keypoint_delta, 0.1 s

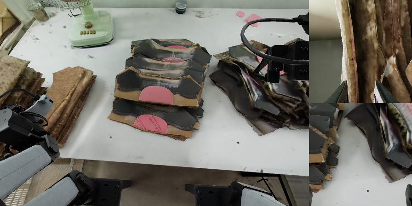R 282 254 210, 2 88 47, 100 1 -5, 98. L -485 405 197, -82 14 56, 12 99 -9, 29. Camera 552, -2 88 47, 100 2 0

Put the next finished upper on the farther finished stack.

R500500500 L530500503500509496497500497
